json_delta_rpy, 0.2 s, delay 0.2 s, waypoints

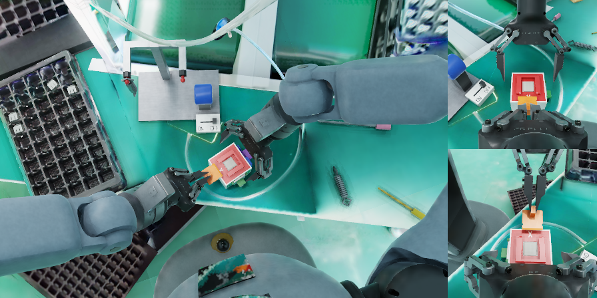R 303 -92 78, -13 49 -86, 96 26 0, 101. L 290 -25 108, 17 -62 -76, -97 -26 0, 7. Camera 154 -17 1129, 17 -6 -98, -33 -94 0

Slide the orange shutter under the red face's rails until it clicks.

{"right": {"position": {"x": -1.7, "y": 5.1, "z": -12.8}, "rotation": {"roll": -0.2, "pitch": 0.0, "yaw": -0.1}}, "left": {"rotation": {"roll": -0.4, "pitch": -0.3, "yaw": 0.1}, "grip": 0.00}}
